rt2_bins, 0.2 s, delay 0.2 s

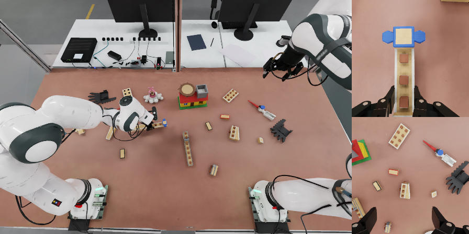R 508 -468 455, -6 6 -100, -17 -98 -5, 88. L 416 177 67, 3 -24 -97, -98 -19 2, 32. Camera 1 -1 1046, 44 1 -90, 1 -100 -1

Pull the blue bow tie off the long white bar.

0 124 146 115 129 132 125 2 109 117 128 128 128 161 255
